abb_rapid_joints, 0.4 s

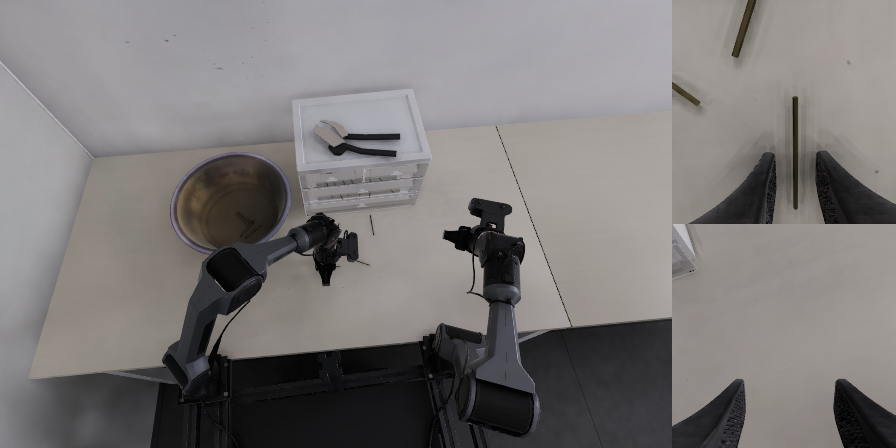R joints -12 55 -41 0 49 0, 221 -376 196, 48 -19 -86, -33 -94 2, 50. L joints -54 125 -85 0 56 42, 258 -18 13, -2 2 -100, -100 5 2, 22. Camera -115 -32 988, 46 -2 -89, -9 -100 -2
T_ROB_R: MoveAbsJ [-11.7,54.8,-40.7,-0.1,49.5,-0.2], vmax, fine, tool0;
T_ROB_R: g_MoveTo 49.6;
T_ROB_L: MoveAbsJ [-54.1,125.0,-85.1,-0.1,55.9,42.0], vmax, fine, tool0;
T_ROB_L: g_MoveTo 21.6;

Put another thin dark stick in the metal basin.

T_ROB_R: g_MoveTo 50.3;
T_ROB_L: MoveAbsJ [-53.9,125.3,-84.3,-0.2,54.8,42.6], vmax, fine, tool0;
T_ROB_L: g_MoveTo 0.0;
